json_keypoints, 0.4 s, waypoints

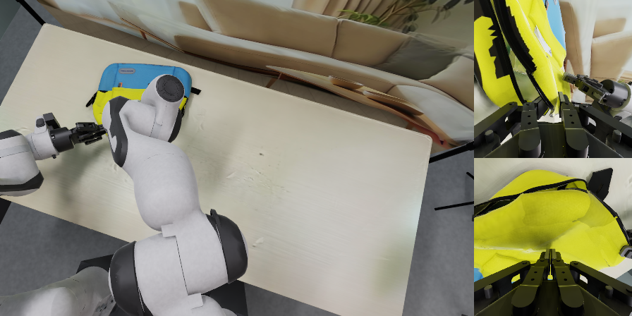R 612 228 96, 6 49 -87, -72 62 30, 1. L 511 342 95, 63 -71 -30, 19 -23 95, 15. Camera 324 -178 1003, 23 7 -97, 28 -96 0
{"right": {"points": [603.9, 169.7, 200.7, 619.2, 221.8, 93.2, 603.8, 235.1, 99.5]}, "left": {"points": [434.6, 427.9, 131.3, 513.8, 338.1, 111.9, 507.2, 346.1, 78.9]}}

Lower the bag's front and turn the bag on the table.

{"right": {"points": [576.0, 152.8, 191.6, 586.9, 204.2, 83.2, 572.4, 216.8, 89.6]}, "left": {"points": [450.1, 444.5, 127.8, 511.0, 343.8, 102.3, 508.2, 348.9, 83.2]}}
